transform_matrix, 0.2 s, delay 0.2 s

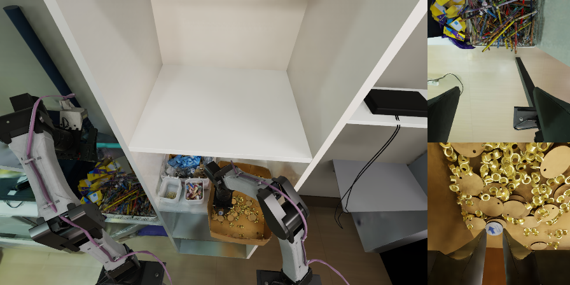R 245 -24 37, 0 2 -100, -7 -100 -2, 19. L 273 447 351, 50 3 -86, 0 -100 -3, 87. Camera -93 0 899, 64 3 -77, 7 -100 2
right matrix: 0.998 -0.066 0.003 0.245 -0.066 -0.998 0.017 -0.024 0.002 -0.017 -1.000 0.037; gripper: 0.019
left matrix: 0.863 0.002 0.504 0.273 -0.016 -0.999 0.031 0.447 0.504 -0.035 -0.863 0.351; gripper: 0.087

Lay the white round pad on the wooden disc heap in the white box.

right matrix: 0.946 -0.060 0.319 0.286 -0.082 -0.995 0.055 0.009 0.314 -0.078 -0.946 0.121; gripper: 0.013
left matrix: 0.863 0.002 0.506 0.273 -0.017 -0.999 0.031 0.447 0.505 -0.035 -0.862 0.352
